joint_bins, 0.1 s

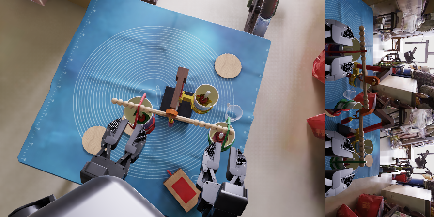R joints 4 -50 58 -140 -40 14 -63, 319 -82 235, 87 15 -46, 17 -99 0, 23. L joints 49 26 -27 -133 3 -1 40, 274 150 223, 94 7 -33, 7 -100 -1, 23. Camera 165 10 941, 25 12 -96, 43 -90 0

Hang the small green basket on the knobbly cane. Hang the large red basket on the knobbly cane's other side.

136 113 131 129 140 110 139 75 136 139 134 131 130 112 124 73
